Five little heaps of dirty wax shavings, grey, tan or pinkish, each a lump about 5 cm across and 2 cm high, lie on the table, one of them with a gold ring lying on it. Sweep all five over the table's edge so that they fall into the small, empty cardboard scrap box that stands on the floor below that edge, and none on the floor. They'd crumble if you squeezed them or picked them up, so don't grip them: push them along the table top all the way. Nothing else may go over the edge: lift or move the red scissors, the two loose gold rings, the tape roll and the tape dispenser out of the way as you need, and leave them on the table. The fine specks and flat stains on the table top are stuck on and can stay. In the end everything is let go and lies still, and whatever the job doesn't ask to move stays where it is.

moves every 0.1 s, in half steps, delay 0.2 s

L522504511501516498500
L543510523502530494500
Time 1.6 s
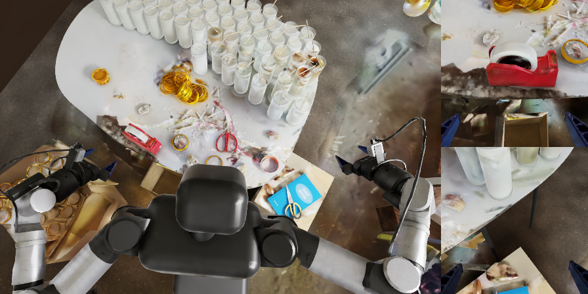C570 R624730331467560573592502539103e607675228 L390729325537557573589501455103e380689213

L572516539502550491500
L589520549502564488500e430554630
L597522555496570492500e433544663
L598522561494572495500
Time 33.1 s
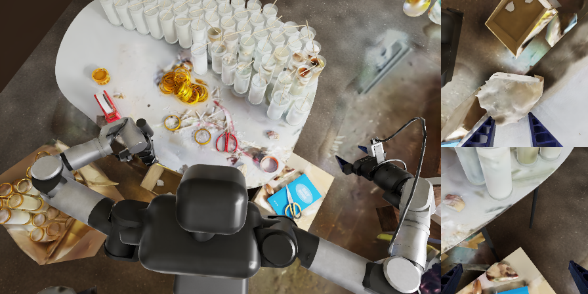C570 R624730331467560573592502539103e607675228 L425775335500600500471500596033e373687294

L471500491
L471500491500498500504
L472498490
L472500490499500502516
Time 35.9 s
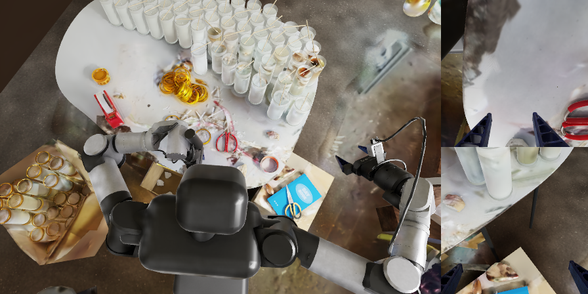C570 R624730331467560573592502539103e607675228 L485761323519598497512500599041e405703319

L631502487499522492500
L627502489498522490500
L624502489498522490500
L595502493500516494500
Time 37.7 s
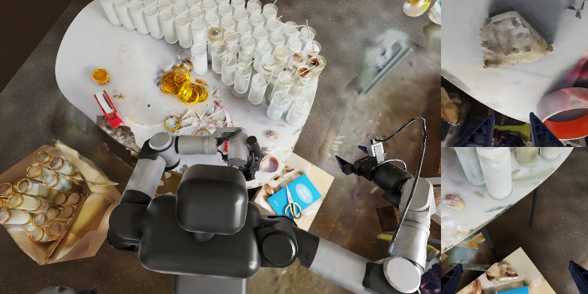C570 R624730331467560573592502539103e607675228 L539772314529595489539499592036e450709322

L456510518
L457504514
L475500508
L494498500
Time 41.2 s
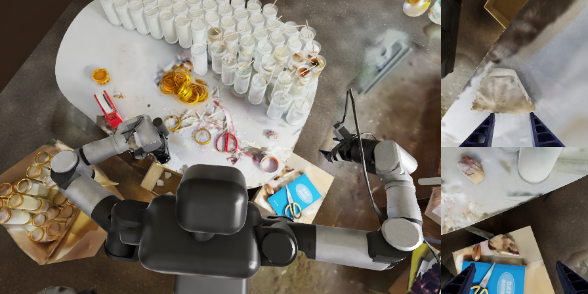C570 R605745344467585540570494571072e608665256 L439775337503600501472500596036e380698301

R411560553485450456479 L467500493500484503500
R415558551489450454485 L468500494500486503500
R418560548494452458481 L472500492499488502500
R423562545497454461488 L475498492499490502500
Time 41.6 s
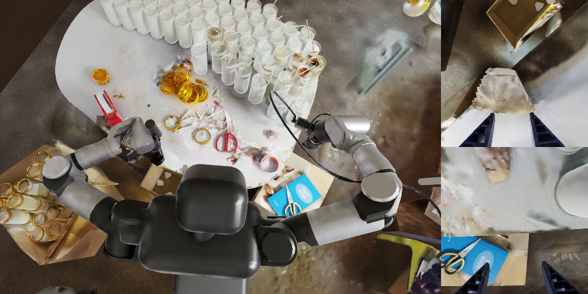C570 R590756354484596523542486590049e601661278 L432775336501600500462500593036e376696297

R453568525498470475492 L474498494500492503500
R475572508499486489500 L474500491502492501500
R484556500500498494500 L473500488
R470534501 L473500488
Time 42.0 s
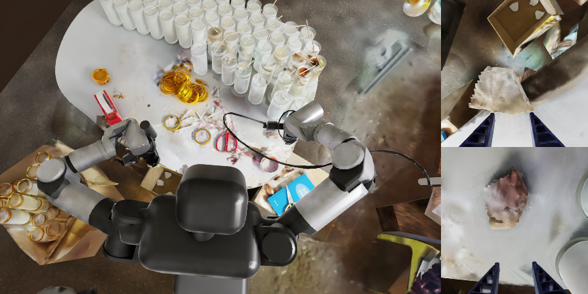C570 R576770363501598519512481597032e588661297 L427775334500600500455500590036e373693293

R461516503 L473500488
R460508501 L472500487
R476500501 L472500487500500500514
R492498501 L473500488500500500514
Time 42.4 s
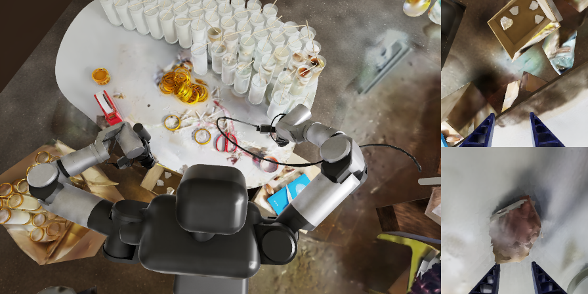C570 R569775363502598519513481597032e584663302 L421775331500600500455500589036e371689288

L484500494500500500509
L494498498
L499498502
hold
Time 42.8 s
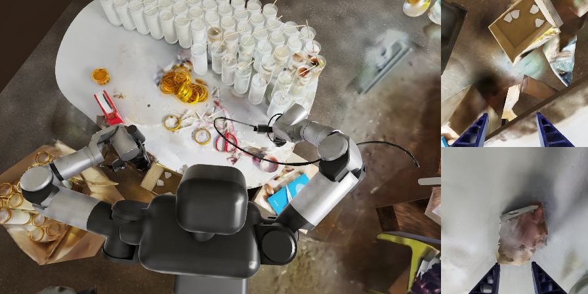C570 R568775363502598519512481597032e583663303 L418775329500600500455500589049e369686286

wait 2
R502500504500500500495
R505500507500500500495
R488500508499486502500
R469502508499472502500
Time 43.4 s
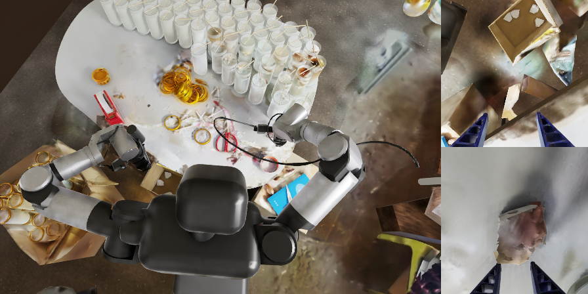C570 R569774364502598519512480597028e583663303 L418775329500600500455500589049e369686285

R458500509500462503500
R457500508499454504500
R458502504498452506500
R459504502497452503500
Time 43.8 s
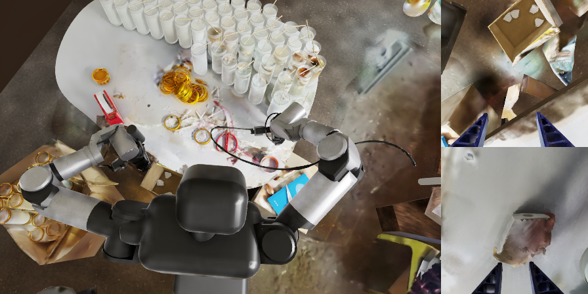C570 R562774365497598519489481598028e583664304 L418775329500600500455500589049e369686285

R460502498496452502500
R455502494493452502500
R459502489492452501500
R459502487493452499500
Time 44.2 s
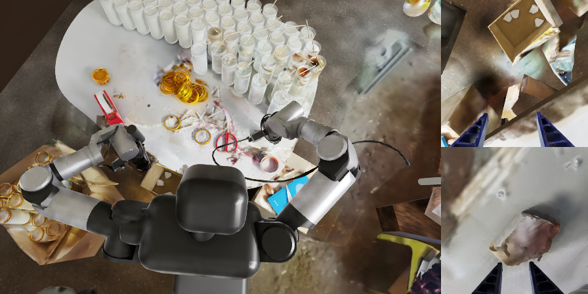C570 R552775365488599512450484585028e582667305 L418775329500600500455500589049e369686285

R460502482493450499500
R460502477491450498500
R464500472493454496500
R463500466493458496500
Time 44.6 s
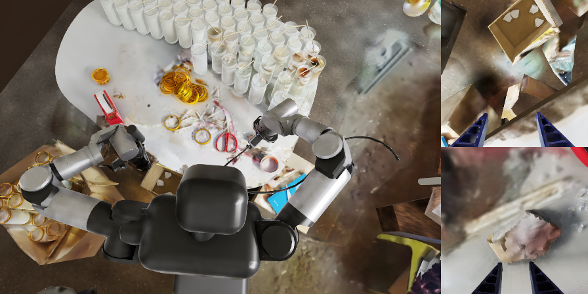C570 R544775361487599501421489561028e580669307 L418775329500600500455500589049e369686286

R466502453491476495500 L514480502500504500500
R467502446491492495500 L527460502501508498500
R471504441492496494500 L560442506502518494496
R472504440491498492500 L583432507504526493500
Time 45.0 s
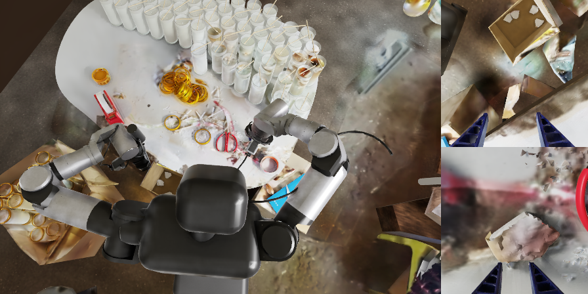C570 R537775352491599493411495546028e577668309 L420771330500600500457500590049e370686288

R471502439493498496500 L609444510505536491493
R472502440493498499500 L617460510503538490495
R475502445493498502500e505500497 L623476509502540488493
R476500451e508502496 L620482510502540488495e572548576
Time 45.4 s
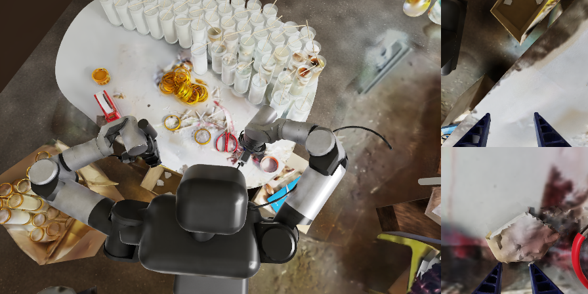C570 R531775340494599488411500545028e575666309 L441760331507600501479500598042e377691298

R478500455496500502500 L617490510501538490493
R479500459 L614494510501536490495
R483500470 L587498508499528492495
R486500473497498503500 L561498505498520496500
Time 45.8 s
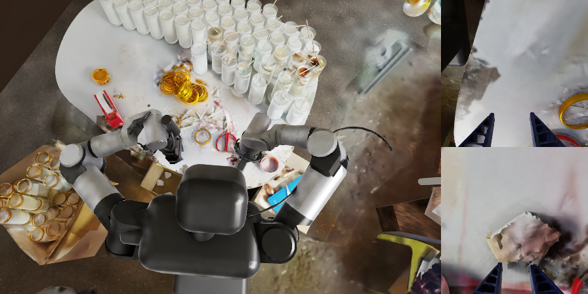C570 R527775331493599485411500546028e576665309 L465757333515599499507500600034e390698311

R496502483 L529500503498508499500e523490516
R500502494 L510500501e505488507
hold
hold
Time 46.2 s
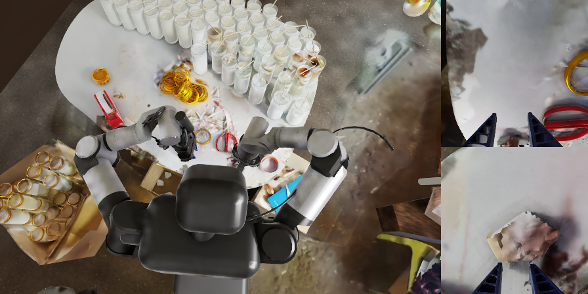C570 R525775328492598485411500545028e576665308 L473757334517598497515500599032e398700316

hold
R509484511500502500509
R519464524498504499509
R534432531499510502518 L524504494
R546410526497516503514 L547506487500502497500
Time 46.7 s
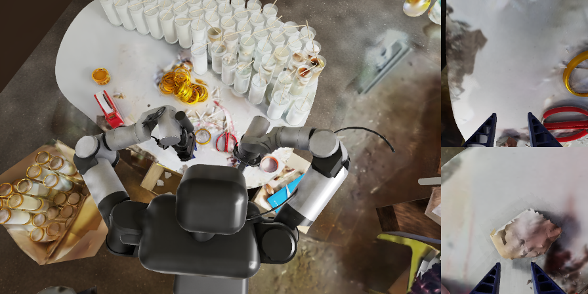C570 R526773328492598483411501545033e577664307 L473757334517598497515500599032e398699317

R581414513496524505520 L579510480500504494500e553506527
R605426502495530506514 L602512478501504493500e574510531
R624438492492534506520 L616514474501504493500
R630442492492534506514 L618514474498504493500
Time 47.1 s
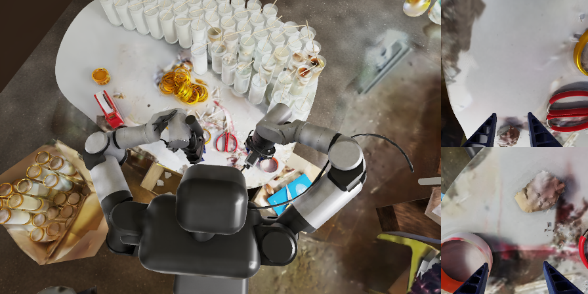C570 R543755331486597481419500559060e589659295 L488759330520598496517500599032e409701321

R634444490494534508520 L618514474498504493500
R631444490492536509514 L617514476501502493500
R627446489492534509518 L618514474501502493500
R621450492495532509512 L617514473498504493500
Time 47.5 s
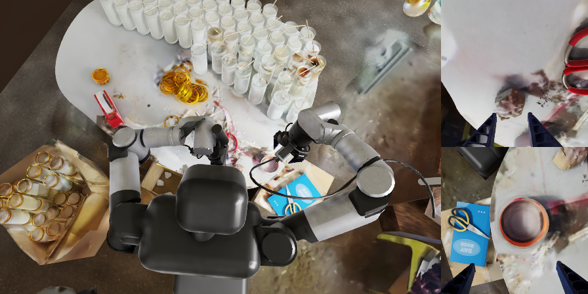C570 R570743328476595479435500576086e600659280 L513762325525597495519500598032e428705324

R592462493496526507512 L595524480498502493500e581524484
R566474496497520503506 L576536488e562528482
R535486498498510499500 L538552492
R513496500 L510562498
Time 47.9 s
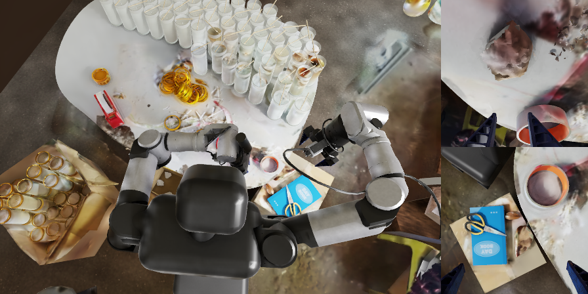C570 R589735327467593481450500587102e602658274 L534767320530595494520500598032e443709323

L476544506
L461520506
L454506511
Re492486504 L457502508
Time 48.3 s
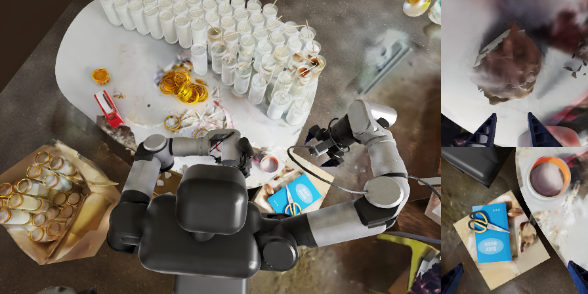C570 R591735327468593482451500587102e601656274 L531775321529595494520500598032e443713321

Re492486504 L476500503
R504500498 L494498500
hold
hold
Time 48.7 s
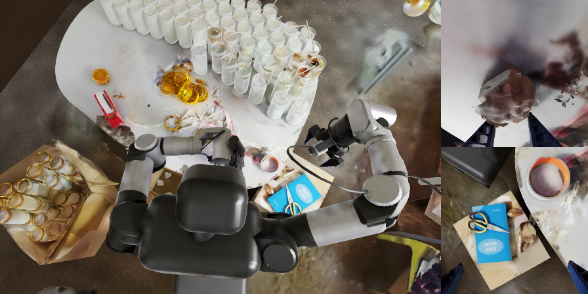C570 R591735327468593482451500587102e601655274 L526776322529595494520500598032e437714322

hold
hold
hold
hold
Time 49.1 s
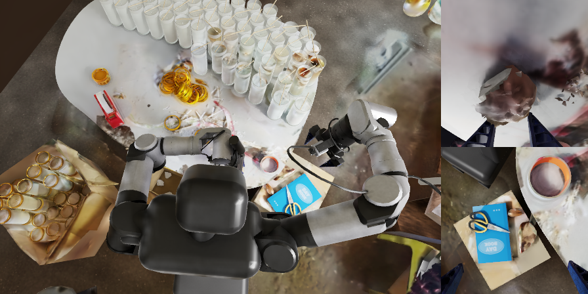C570 R591735327468593482452500587102e601655274 L526775322530595494520500598032e437714322

hold
L476498506500502500500
L453498510500504503500
L428498518502502507500
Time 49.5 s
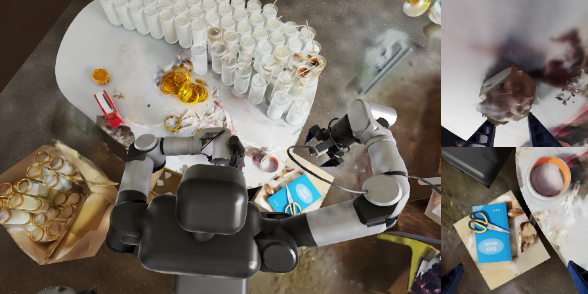C570 R591735327468593482451500587102e601655274 L525775322530595493521500598032e435713322

L419496516502502507500
L412498520502502507500
L412500520502504507500e437502488
L411500522502502510500e438504484
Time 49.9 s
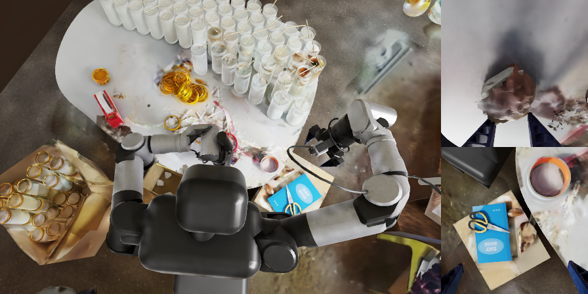C570 R591735327468593482451500587102e601655274 L510775325525597494523500597032e425712322

L411500522501500508500
L411500522502496507500
L410502523502494507500
L412500520502492507500
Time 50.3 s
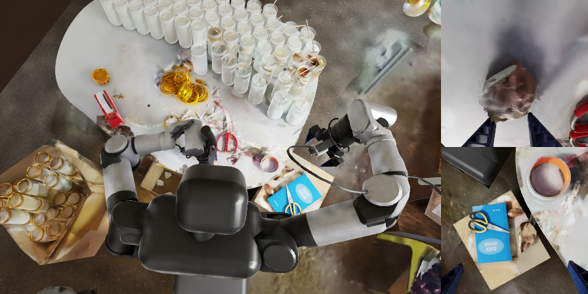C570 R591735327468593482451500587102e601655274 L489775330519598496523500597032e411711319

L410500523502488510500
L411500519501486508500
L409500518501484508500e443492465
L409500515502480507500e444492464
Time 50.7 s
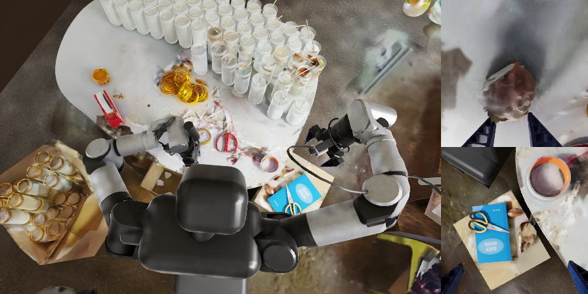C570 R591735327468593482451500587102e601655274 L471775334513599498516500599032e398708314

L412500512502476507500
L417500509501474508500
L425500505499472507500
L435500503499472504500
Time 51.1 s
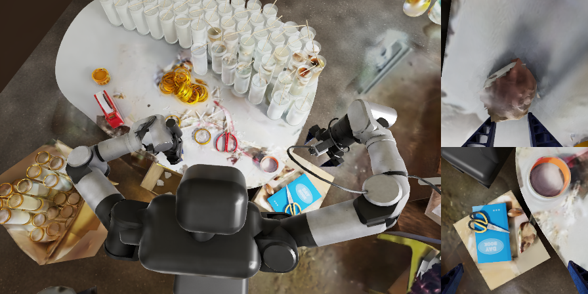C570 R591735327468593482451500587102e601655274 L452775337507600500500500600032e387704307

L440500499499472504500
L450500497499474504500
L454500495500476503500
L461500496500478503500
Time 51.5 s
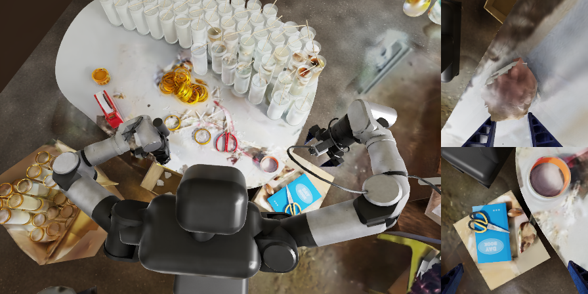C570 R591735327468593482451500587102e601655274 L441775337504600500482500598032e381701301

L465500494500480503500e484498479
L471500494500482503500e487500481
L471500494500482503500
L473500495500484503500
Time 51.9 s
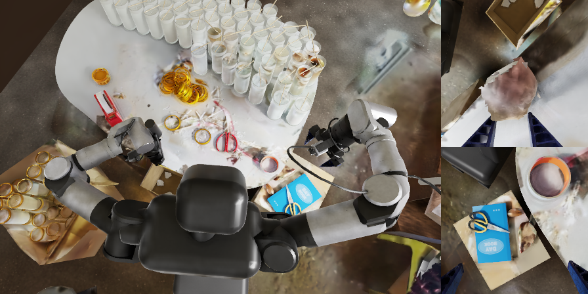C570 R591735327468593482451500587102e601655274 L432775336502600500465500594032e376698296

L475500495499486502500
L477500493499490502500
L475500492500492500500
L475500489
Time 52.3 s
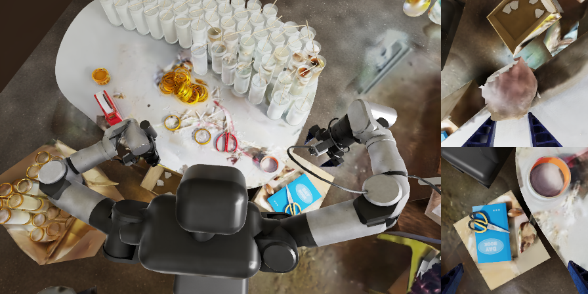C570 R591735327468593482451500587102e601655274 L427775334500600500457500590032e374696293

L473500488
L475500487500500500508
L475500487500500500508
L476500488500500500517
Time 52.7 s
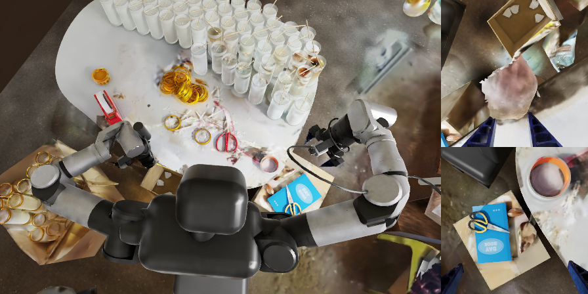C570 R591735327468593482451500587102e601655274 L422775332500600500455500589033e371693289

L475500489500498500514
L487500494500498500508
L496500499
hold
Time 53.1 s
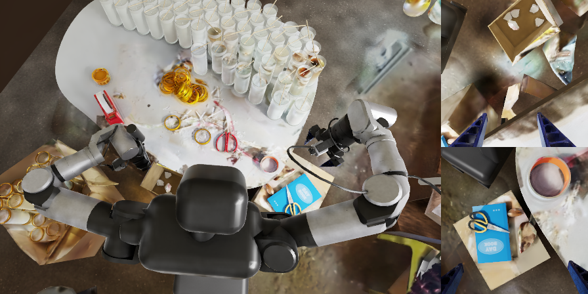C570 R591735327468593482451500587102e601655274 L417775330500600500454500589051e369689285

hold
hold
hold
hold
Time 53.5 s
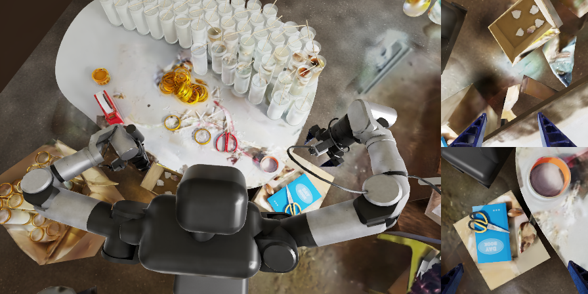C570 R591735327468593482451500587102e601655274 L417775329500600500455500589051e369688285

hold
hold
L496476505500500500508
L492452509500500500508
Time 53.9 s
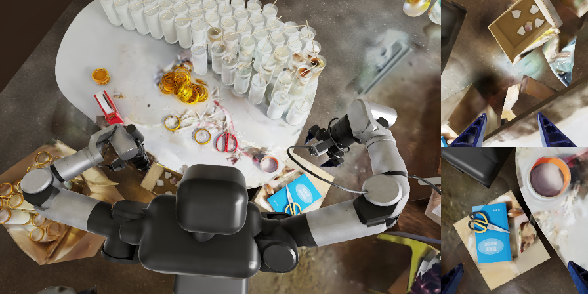C570 R591735327468593482451500587102e601655274 L417775330500600500455500589051e369687285

L486418520503500503518
L486396520502500501515
L484390526502500501522
L482398524503500503515
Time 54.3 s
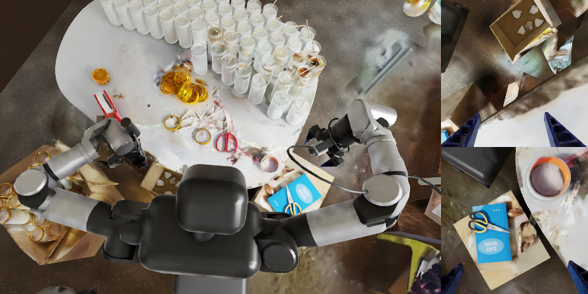C570 R591735327468593482451500587102e601655274 L416760331501600499455501589071e369681284

L481432526503500500526
L480462527503500500519
L487486515500498500511e502510507
L499496504e500510506
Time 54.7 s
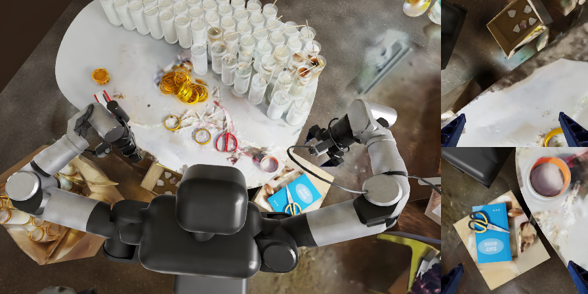C570 R591735327468593482451500587102e601655274 L412745336500600500455500589101e369676284

hold
hold
hold
hold
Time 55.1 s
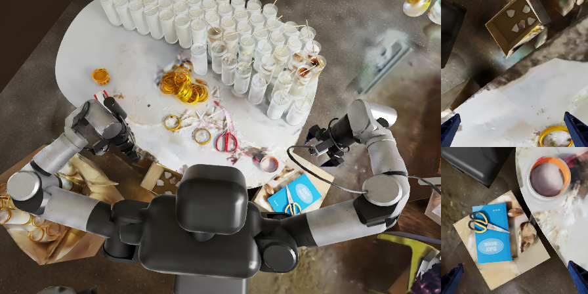C570 R591735327468593482451500587102e601655274 L412744337501600500455500589102e370677285

hold
hold
hold
hold
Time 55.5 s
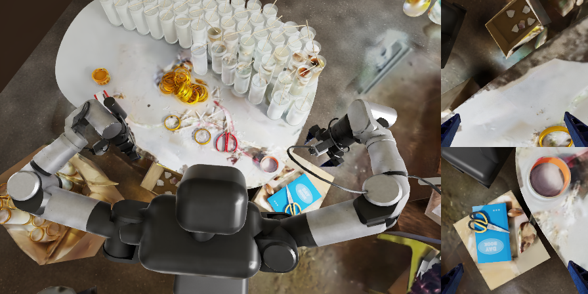C570 R591735327468593482451500587102e601655274 L412745337500600500454500589102e370677285

hold
hold
hold
hold
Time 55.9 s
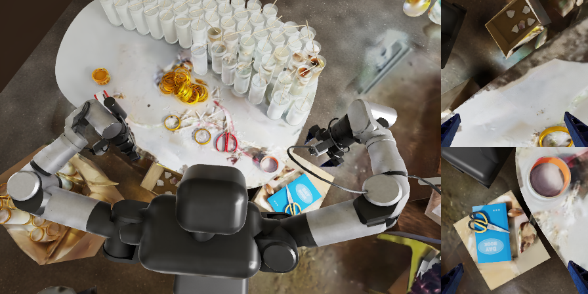C570 R591735327468593482451500587102e601655274 L412745337500600500454500589102e370677285

hold
hold
hold
hold
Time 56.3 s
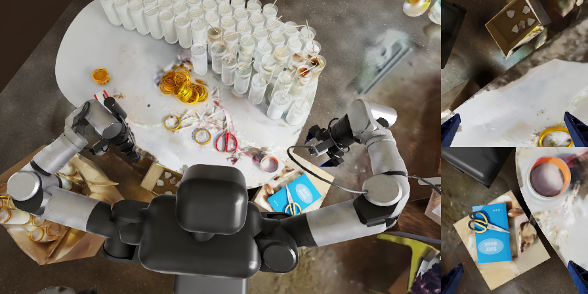C570 R591735327468593482451500587102e601655274 L412745337500600500454500589102e370677285

done
